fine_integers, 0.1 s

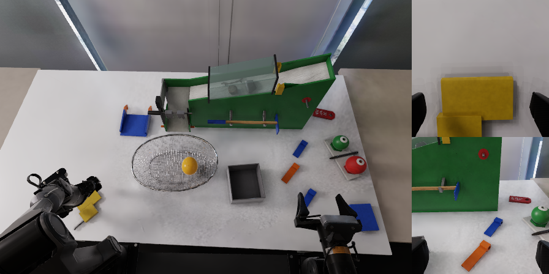R 180 -290 186, 97 3 -24, 3 -100 -2, 100. L 175 455 43, 17 18 -97, 72 -69 0, 100. Camera 3 0 875, 46 5 -89, 6 -100 -2
18042,-29002,18556,-24504,-131,-19078,9980,17544,45459,4346,-27762,-11887,-3480,9980

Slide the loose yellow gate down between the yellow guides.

18042,-29002,18559,-24503,-132,-19080,9980,17545,45676,2990,-27618,-12202,-3616,9980
